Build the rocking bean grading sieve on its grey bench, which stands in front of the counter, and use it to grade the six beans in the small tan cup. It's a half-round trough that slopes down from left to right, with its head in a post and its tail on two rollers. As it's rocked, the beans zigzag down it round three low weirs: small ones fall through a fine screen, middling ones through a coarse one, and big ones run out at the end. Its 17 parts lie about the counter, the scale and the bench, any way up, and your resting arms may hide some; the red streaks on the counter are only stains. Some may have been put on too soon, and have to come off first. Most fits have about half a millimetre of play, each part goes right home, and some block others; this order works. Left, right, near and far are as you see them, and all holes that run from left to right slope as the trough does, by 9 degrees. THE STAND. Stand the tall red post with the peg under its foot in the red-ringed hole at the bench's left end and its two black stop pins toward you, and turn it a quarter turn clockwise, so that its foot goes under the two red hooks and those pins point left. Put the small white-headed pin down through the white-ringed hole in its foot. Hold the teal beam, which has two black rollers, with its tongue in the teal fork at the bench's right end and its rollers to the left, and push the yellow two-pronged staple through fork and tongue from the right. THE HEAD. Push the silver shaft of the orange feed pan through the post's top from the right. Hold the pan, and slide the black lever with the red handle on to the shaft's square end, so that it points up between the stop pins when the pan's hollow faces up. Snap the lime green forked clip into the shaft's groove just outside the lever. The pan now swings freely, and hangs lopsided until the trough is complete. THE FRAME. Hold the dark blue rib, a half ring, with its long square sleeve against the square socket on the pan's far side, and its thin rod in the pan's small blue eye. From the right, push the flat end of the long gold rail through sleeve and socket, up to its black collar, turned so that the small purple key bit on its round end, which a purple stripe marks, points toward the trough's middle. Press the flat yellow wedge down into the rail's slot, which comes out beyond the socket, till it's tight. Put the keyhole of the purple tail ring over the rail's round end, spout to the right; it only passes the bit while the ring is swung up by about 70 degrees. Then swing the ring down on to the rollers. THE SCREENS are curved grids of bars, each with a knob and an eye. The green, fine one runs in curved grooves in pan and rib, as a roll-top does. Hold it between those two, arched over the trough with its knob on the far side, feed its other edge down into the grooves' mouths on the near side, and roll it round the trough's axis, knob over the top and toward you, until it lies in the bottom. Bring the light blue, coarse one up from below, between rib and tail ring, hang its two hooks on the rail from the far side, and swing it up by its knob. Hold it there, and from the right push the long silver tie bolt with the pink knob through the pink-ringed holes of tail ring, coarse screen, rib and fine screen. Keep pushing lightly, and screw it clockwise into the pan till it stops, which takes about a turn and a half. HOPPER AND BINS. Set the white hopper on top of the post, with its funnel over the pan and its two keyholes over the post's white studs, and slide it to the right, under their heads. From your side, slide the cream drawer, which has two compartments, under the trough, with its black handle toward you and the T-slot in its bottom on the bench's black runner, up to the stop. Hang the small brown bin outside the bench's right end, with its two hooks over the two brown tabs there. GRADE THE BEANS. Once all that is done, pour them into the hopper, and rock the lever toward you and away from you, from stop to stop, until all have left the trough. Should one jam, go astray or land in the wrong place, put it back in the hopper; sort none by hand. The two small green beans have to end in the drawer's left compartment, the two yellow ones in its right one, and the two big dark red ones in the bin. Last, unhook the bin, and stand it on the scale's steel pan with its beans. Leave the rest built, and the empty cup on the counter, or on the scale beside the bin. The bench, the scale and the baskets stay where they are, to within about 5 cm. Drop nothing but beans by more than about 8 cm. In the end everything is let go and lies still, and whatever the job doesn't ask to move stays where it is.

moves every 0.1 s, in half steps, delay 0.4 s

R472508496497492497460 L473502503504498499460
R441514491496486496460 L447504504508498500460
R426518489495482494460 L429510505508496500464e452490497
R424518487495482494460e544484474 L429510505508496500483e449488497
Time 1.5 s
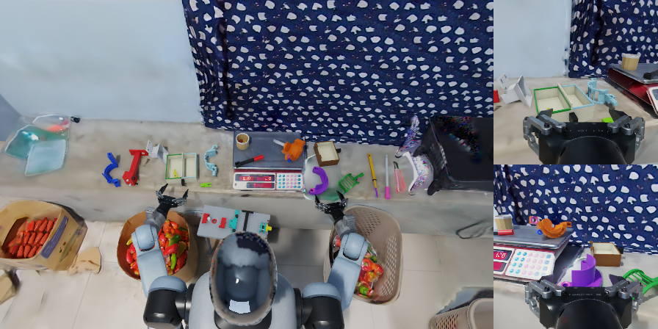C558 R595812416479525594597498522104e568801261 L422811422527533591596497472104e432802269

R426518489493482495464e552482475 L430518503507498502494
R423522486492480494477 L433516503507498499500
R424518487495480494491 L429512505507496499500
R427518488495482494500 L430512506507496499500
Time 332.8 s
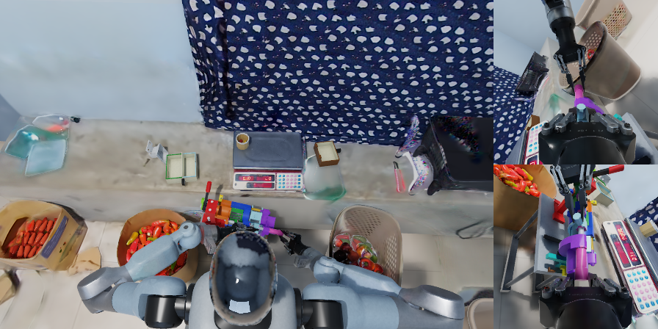C558 R539824371448559562521438576025e638729275 L516812368590537522478584450018e377768297

R497498500464494505490
R497498503466494507490
R499498501466494507490
R499498501466494507490
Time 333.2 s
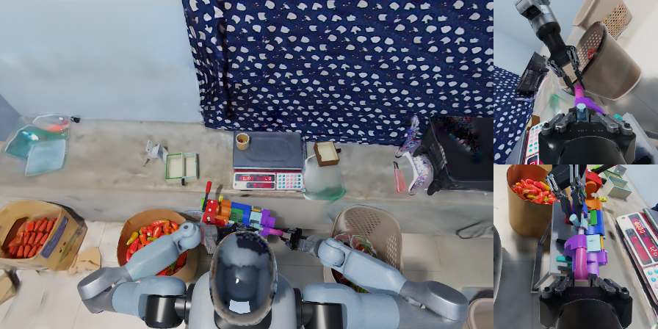C558 R538825369442570542519462590025e639728276 L516812368590537522478584450018e377768297

R499498501464494508490e484560536
R497498503464494508490e479560543
R497500503464494508490
R497500503466494507490
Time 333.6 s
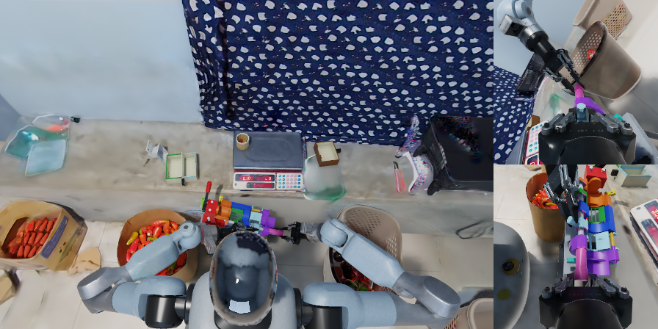C558 R537825367438576519515488598025e637736281 L516812368590537522478584450018e377768297

R499500501464494505490
R497500500463494506490
R497500500464494508490
R499500501464494508490
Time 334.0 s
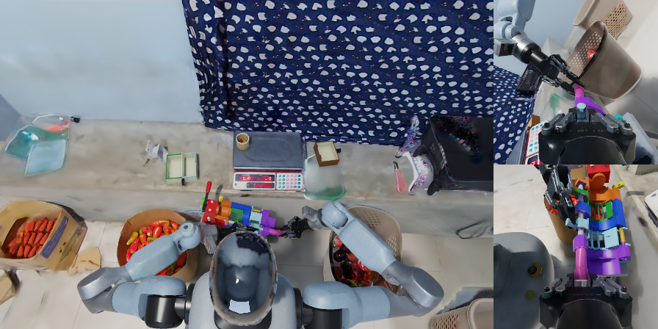C558 R537825366434575496511515598025e633747291 L516812368590537523478584450018e377768297

R499498501463494506490e475496574
R496498501463494506490e475488577
R500500503479496503490
R498500504
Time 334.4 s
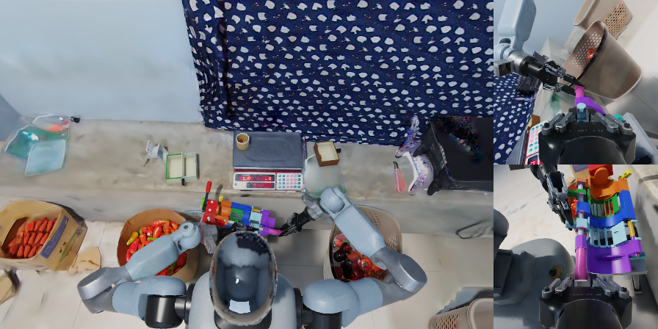C558 R536825364431567474505540591025e628753303 L516812368590537523478584450018e377768297

hold
hold
hold
R497500500500500500517
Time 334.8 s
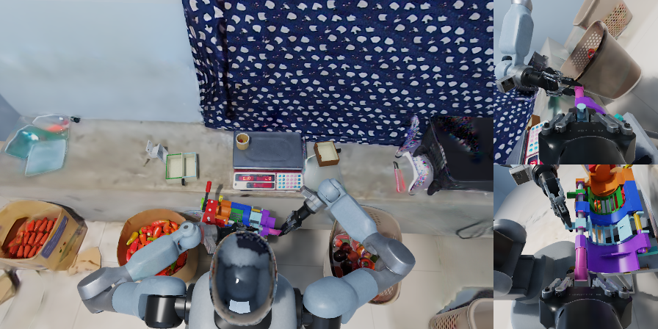C558 R536825363430558459500558582025e624752314 L516812368590537523478584450018e377768297

R499500499500498500517
R499500499500498500514
Re505484506
R506500500516504497500e524468481
R511500503532506493500
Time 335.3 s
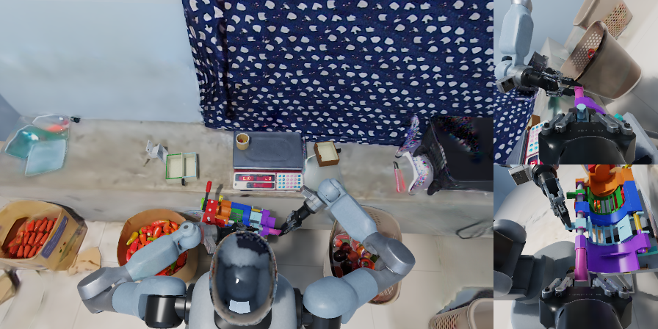C558 R536825363430558459500558582032e624752314 L516812368590537523478584450018e377768297

R503492495536504495500
R495490491534504496500
R496490490534504496500
R498492489536504495500
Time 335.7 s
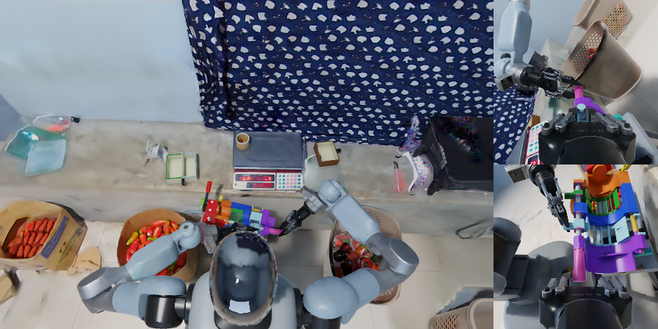C558 R537825365430563465503551586040e626749312 L516812368590537523478584450018e377768297

R496494487536504495500e526454442
R494494487534504496500
R491496484531504496500
R490500482533504495500
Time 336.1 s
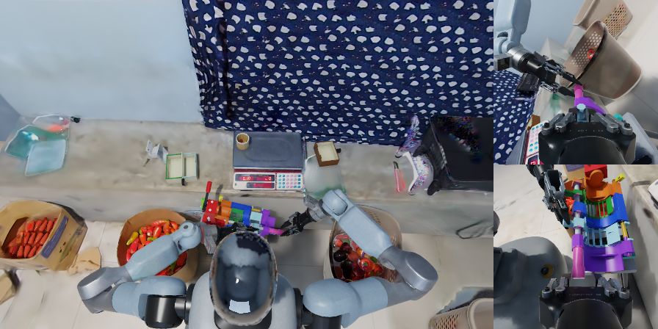C558 R539825367433573487510526596040e633742299 L516812368590537523478584450018e377768297

R491500484534504496500
R491500481531504496500
R492500483533504495500
R490500482533504495500
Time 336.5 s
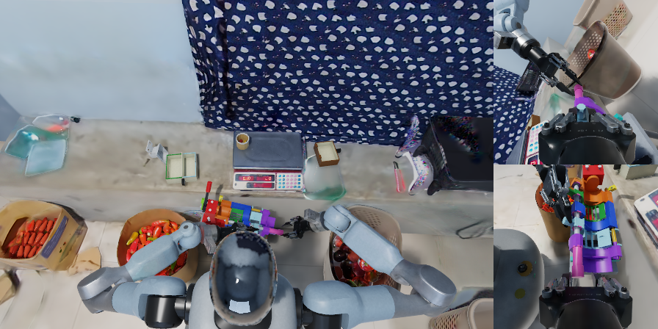C558 R540824369436576511515498599040e637733287 L516812368590537523478584450018e377768297

R490502482531504496500
R490502482531504496500
R492504483531506496500
R492504483530506497500
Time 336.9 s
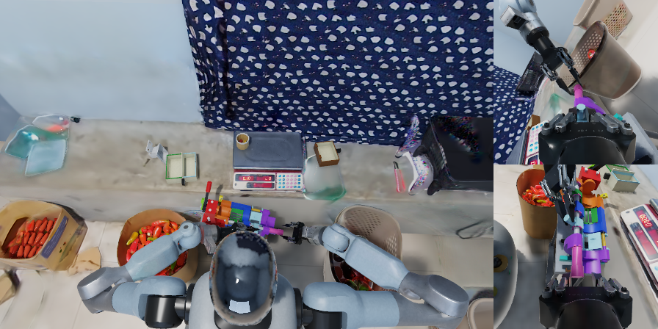C558 R540823370441573534518470594040e639725279 L516812368590537523478584450018e377768297

R494506484530506497500
R494508487531506496500
R494508487531506496500
R498510489531508496500
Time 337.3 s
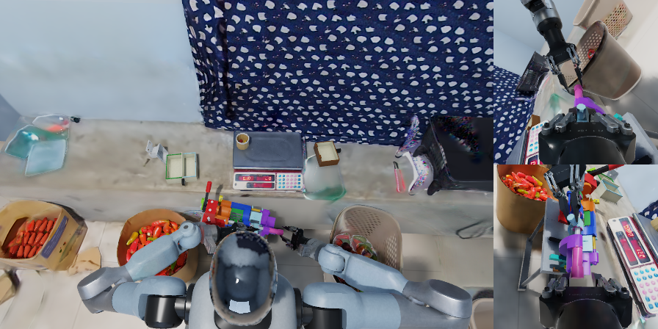C558 R540821371446564555520446582040e639723277 L516812368590537523478584450018e377768297

R501512489530508495500
R501514489530506495500
R502514490533506495500
R503514492532508493500e481570488
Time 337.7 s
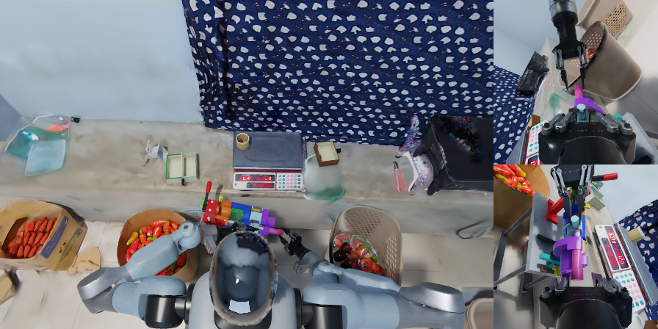C558 R539819371451548573520425563041e639729277 L516812368590537523478584450018e377768297

R503516492530508495494e477570483
R504512496533508495494
R504514499533506492500
R503512500533506492500
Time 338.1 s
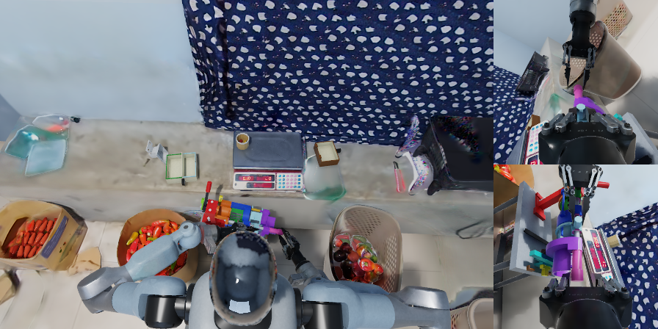C558 R539818371457529585519411540041e636741277 L516812368590537523478584450018e377768297

R503512503534508493500
R503510503533508495500
R504508504533506492500e456564478
R504506504535506491500e451564472
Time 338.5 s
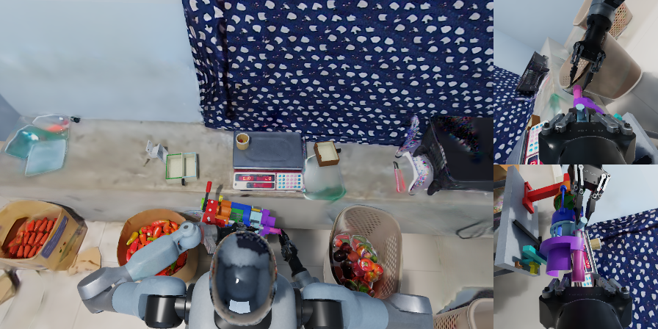C558 R539817371462505592516402512035e629757275 L516812368590537523478584450018e377768297

R507508505519506497500
R505508503
hold
hold
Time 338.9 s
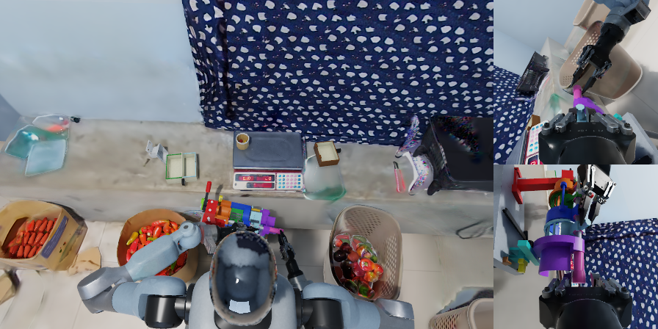C558 R539816371466485593512401489035e623768273 L516811368590537523478584450018e377768297

hold
R503504500
R505506503501498501500
R503506503501498499464
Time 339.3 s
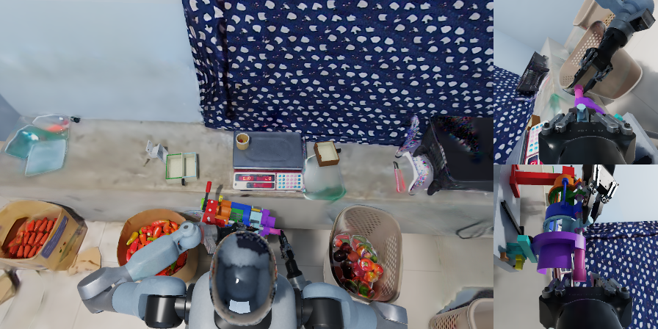C558 R539816371467481592510402483035e619772271 L516811368590537523478584450018e377768297

R501502501501498499464e498502491
R499500499500498500475e498502489
R499500499499500501475
R497500500500500500474
hold
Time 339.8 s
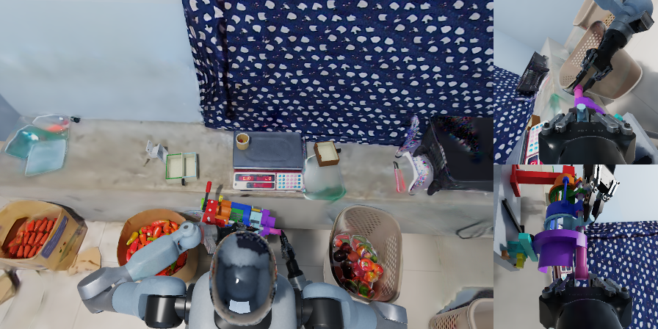C558 R540817372466480592510402483025e619773271 L516811368590537523478584450018e377768297

hold
hold
hold
R497502500484498503490
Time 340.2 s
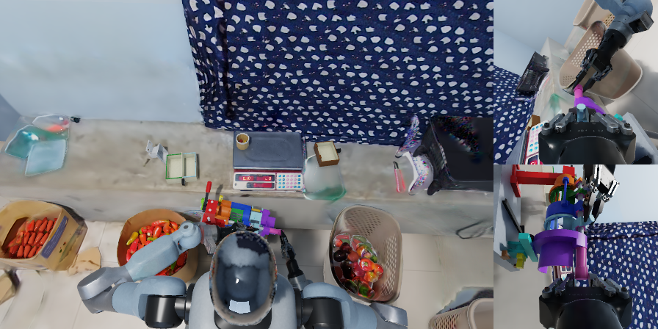C558 R540817372466480592510402483026e619772270 L516811368590537523478584450018e377768297

R497502500468494507490
R496498498463492506490
R495498497463494506490
R495498497464494508490e533442492
R495496497464494508490e532440493
R495496497463494506490
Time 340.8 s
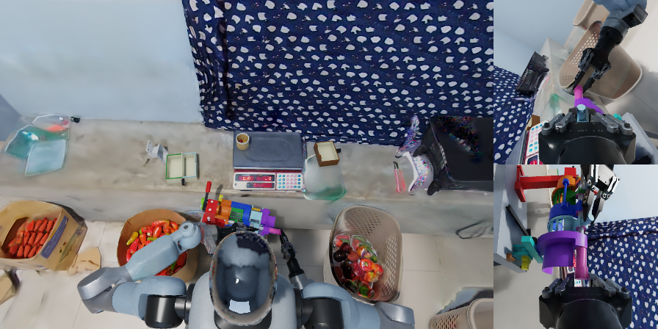C558 R540818372464493593513401497026e623767270 L516812368590537522478584450018e377768297

R495496497463494506490
R495496497464492508490
R495496497464492508490
R496496498464494508490
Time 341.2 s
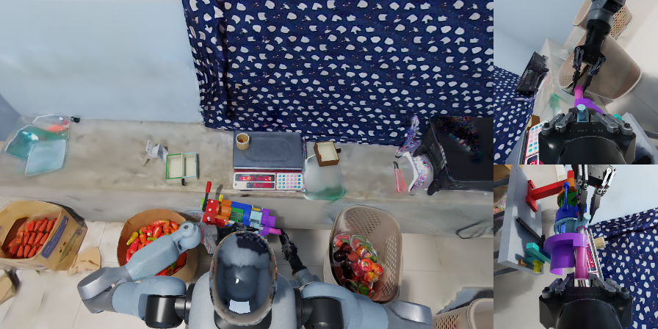C558 R539820372460516590517404524026e631754270 L516812368590537522478584450018e377768297

R494494500466494507490
R494494500466492507490
R494494500466492507490
R496494498466492507490
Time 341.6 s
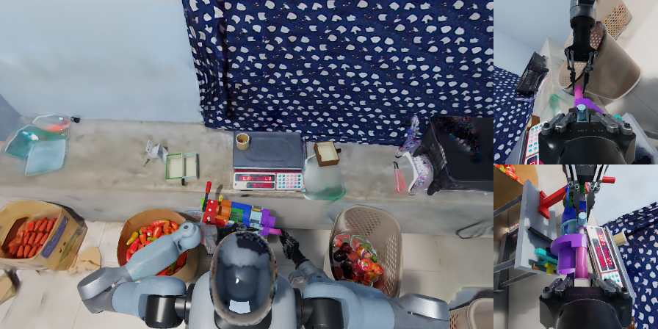C558 R539822372455537581520416550026e636741272 L516812367590537522478584450018e377768297

R496494498466492507490
R494494500464494505490
R494494500464494505490
R494494500466492507490
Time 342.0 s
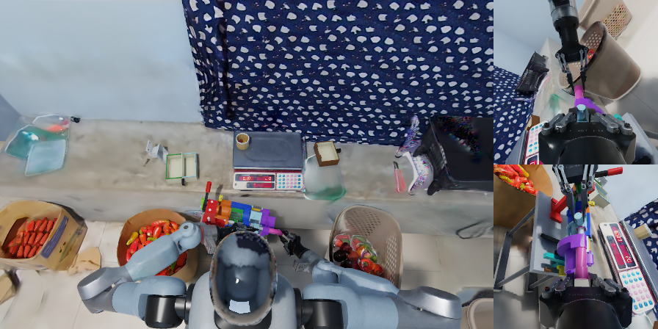C558 R538823371449555566520433571026e638731274 L516812368590537522478584450018e377768297

R497494500467492508490
R496496501466494507490
R497496503466494507490
R497496503464494508490
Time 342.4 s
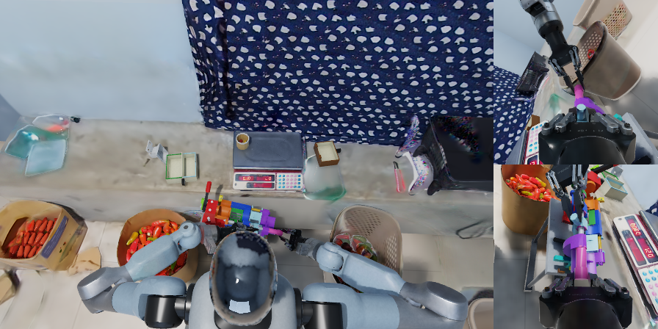C558 R538824370444568547519456588026e639728276 L516812368590537522478584450018e377768297

R497496503464494508490e487558530
R497496503466494507490e482560537
R497496503464494508490
R496496501464494508490
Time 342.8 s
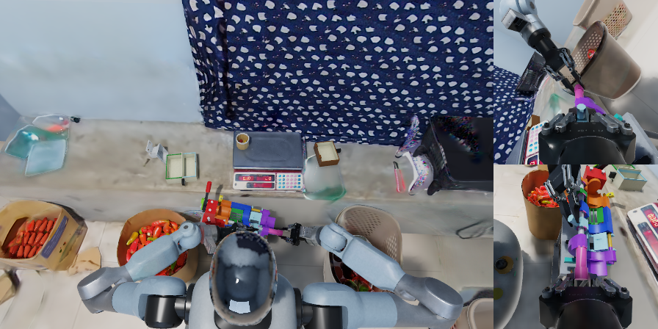C558 R537825368439575525516481597026e638734280 L516812368590537522478584450018e377768297

R497498503464496508490
R497498503464496508490
R497498503464494508490
R497498503464494508490
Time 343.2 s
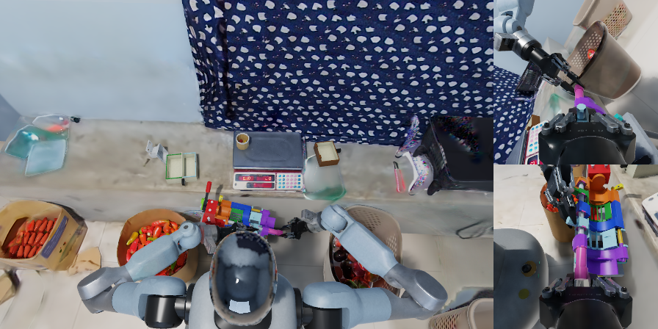C558 R537825366435576501511508599026e634745288 L516812368590537523478584450018e377768297

R497498503463494506490
R497498503463494506490e476494572
R497498503464496508490e476486572
R500498503479498503490
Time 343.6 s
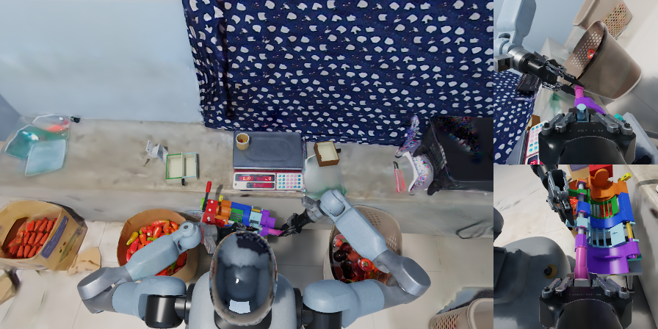C558 R536825364432570479506534594026e629752300 L516812368590537523478584450018e377768297

R498498504
R498498504
R497498503
R497498503
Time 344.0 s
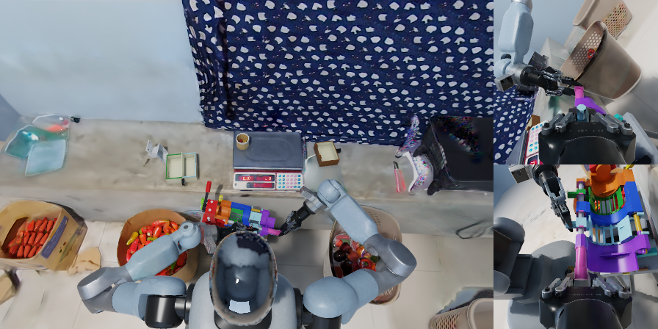C558 R536825363430559460500556583026e624752313 L516812368590537523478584450018e377768297

R497498503
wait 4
R497498500500500500516
R499498499500498500516
R499498499500498500514
R503502497500500500505e505484503
R504502499516504497500e524470479
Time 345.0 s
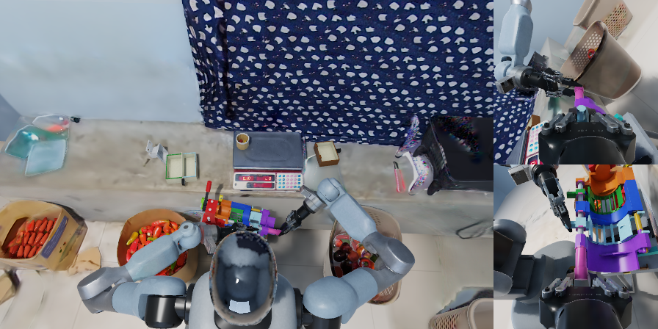C558 R536825363430559459500558581026e623752315 L516812368590537523478584450018e377768297

R511500501532506493500
R502492493536504495500
R498492491534504496500
R496492490534504496500
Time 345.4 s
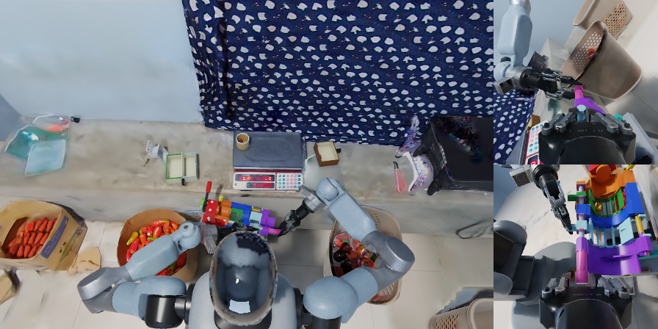C558 R536825365431562463502554584041e625750313 L516812368590537523478584450018e377768297

R499492490534506496500e532454439
R496492487534506496500e527452441
R498496483533504495500
R492498483533504495500
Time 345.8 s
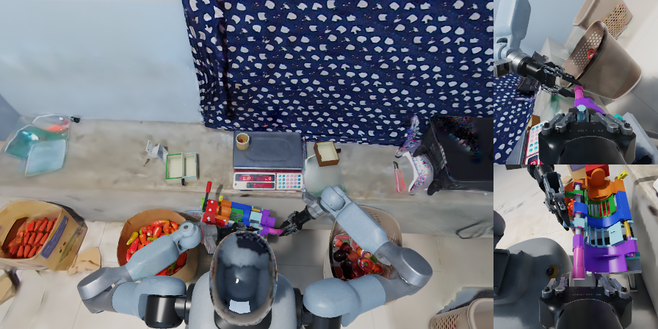C558 R538825367432571481508532594041e631744303 L516812368590537523478584450018e377768297

R494498487534504496500
R492498485534504496500
R494500484533506495500
R491502481533504495500
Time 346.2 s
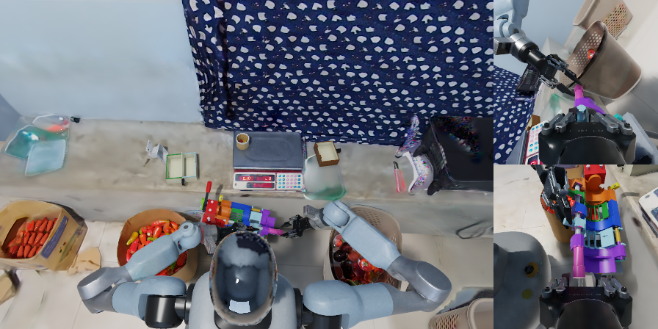C558 R539824368435576504514506599041e636735290 L516812368590537523478584450018e377768297

R492502483531504496500
R492502483531506496500
R494504484531506496500
R492504483531506496500
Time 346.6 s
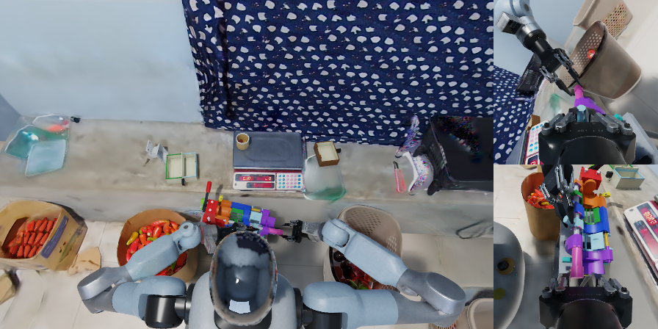C558 R539823370440575529518477596041e639728281 L516812368590537523478584450018e377768297

R495506483530506495500
R495508483530506495500
R495508486531506496500
R497510484530506497500
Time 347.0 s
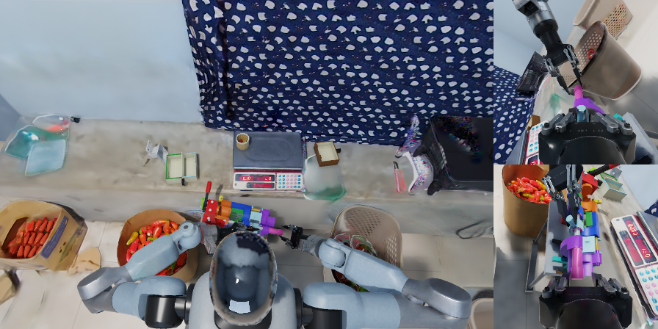C558 R539821371445566550520452585041e639723277 L516812368590537523478584450018e377768297

R502514487529508496500
R503514489530508495500
R503514489532508493500
R505516490532508493500
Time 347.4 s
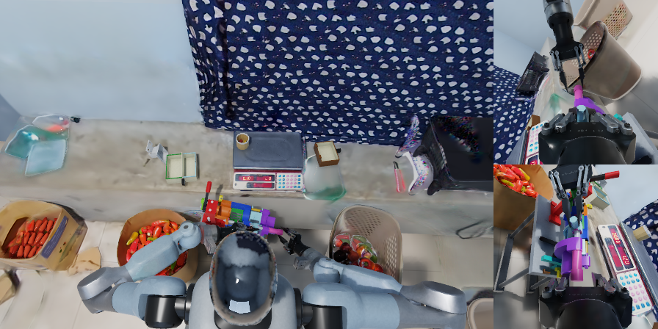C558 R538819371450550571520428566041e639729277 L516812368590537523478584450018e377768297

R505516490530506495500
R505516490532506493500e478568482
R506516492532508493500e473572479
R507516496532510493494
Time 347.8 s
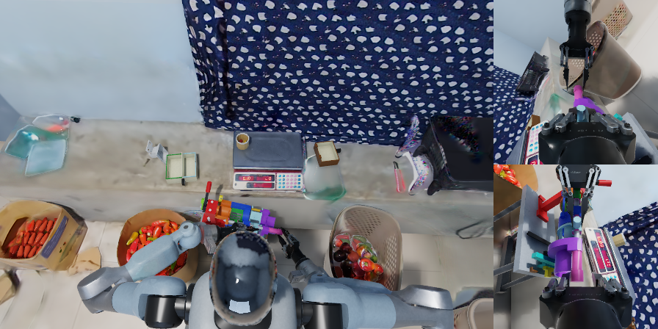C558 R538818371456534583520414546041e637738278 L516812368590537523478584450018e377768297

R507514499533508492494
R506512500534506493495
R505510503534506493500
R507510505533508492500
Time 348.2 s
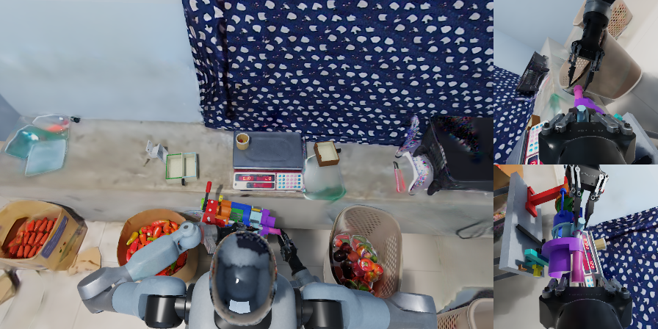C558 R538817370461511592517403519040e631754275 L516812368590537523478584450018e377768297

R507510505533508492500e451564472
R507508505534508493500e445564463
R511508503534508493500
R508508503519506494500
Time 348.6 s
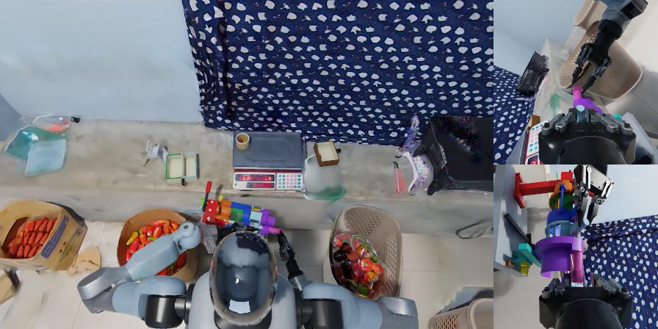C558 R538816371465491593514401495035e624766274 L516812368590537523478584450018e377768297

R507508505e489510494
R504502502
R504504499
R501504499
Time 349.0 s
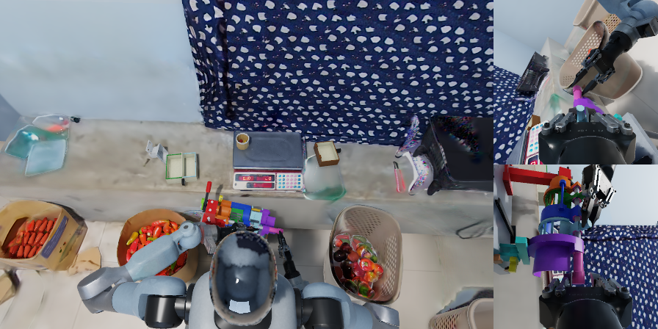C558 R538815371468470590509405471035e614778270 L516811368590537523478584450018e377768297

hold
hold
hold
hold
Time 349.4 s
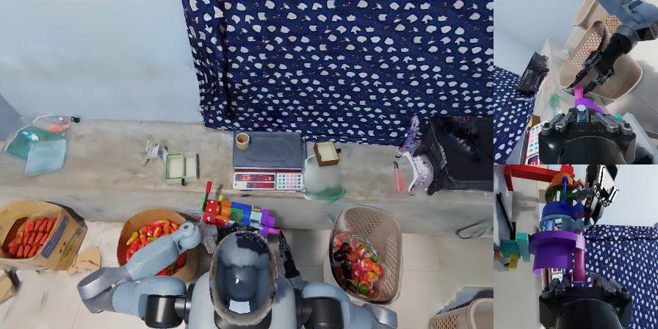C558 R539815371469469590507405470035e613779269 L516811368590537523478584450018e377768297

hold
R505502503501498501500
R511504506503496500500
R508504506501498499464
R503500503501500499464e495502483
R499498499500500500477e494504481
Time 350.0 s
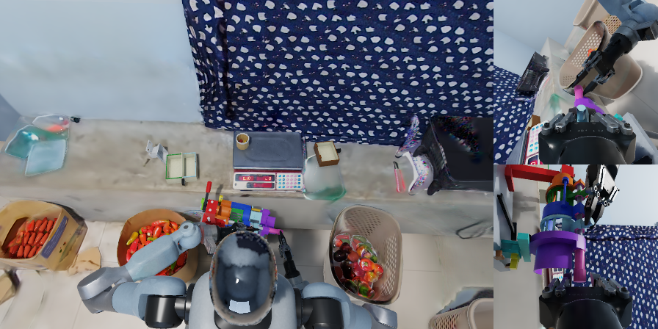C558 R539815371469469590508405470035e613779269 L516811368590537523478584450018e377768297

R501500499500500500476
R500498500500500500476
hold
hold
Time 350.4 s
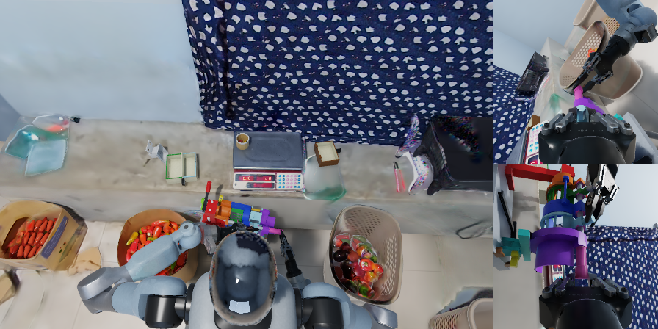C558 R540816372467468589508405469024e613779269 L516811368590537523478584450018e377768297

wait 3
R499500501484498503490
R497502500470494505490
R497500497463494506490
R495500497463494506490e539446481
R495500497464494508490e536446484
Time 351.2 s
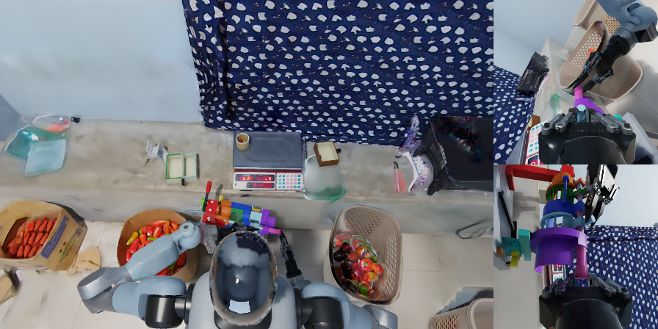C558 R540816372467470590508405471024e614778267 L516811368590537522478584450018e377768297

R497500497464494508490
R496498496464492508490
R495498497464492508490
R496498498466494507490
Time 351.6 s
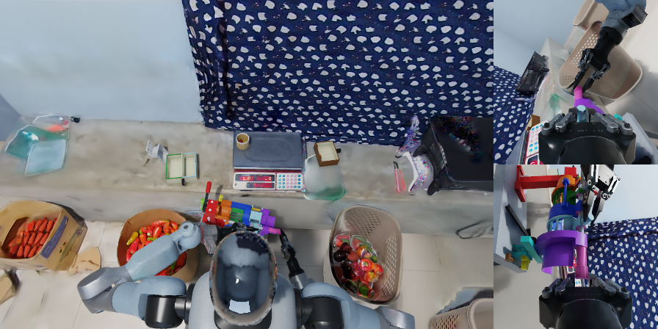C558 R540818373464493593513401497024e622767266 L516812368590537522478584450018e377768297

R496496498464494505490
R496496498463494506490
R496496498466492507490e521442508
R494496500466492507490e518446508
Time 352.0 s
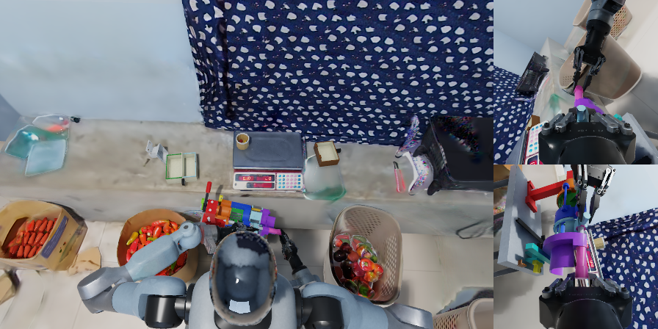C558 R539820373460515590517404524024e630755267 L516812368590537522478584450018e377768297

R496498498466494507490
R496496498466494507490
R497496500466492507490
R496496501466492507490
